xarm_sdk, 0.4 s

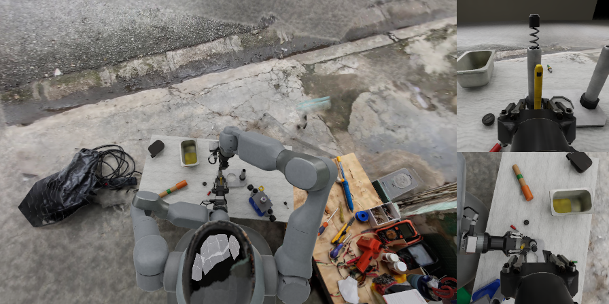R 454 51 449, -3 16 -99, 98 18 0, 35. L 453 54 254, 88 8 -48, 10 -100 0, 34. Camera 61 -6 1553, 39 2 -92, 8 -100 1
right.set_servo_cartesian([454.1, 51.0, 449.0, 179.8, -9.4, 100.6])
right.set_gripper_position(307)
left.set_servo_cartesian([453.1, 53.8, 254.1, 179.7, -61.5, 5.8])
left.set_gripper_position(299)

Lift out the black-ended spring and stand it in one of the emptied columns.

right.set_servo_cartesian([453.5, 53.7, 427.4, 180.2, -9.1, 100.5])
right.set_gripper_position(295)
left.set_servo_cartesian([453.2, 53.7, 254.1, 179.7, -61.5, 5.8])
left.set_gripper_position(0)
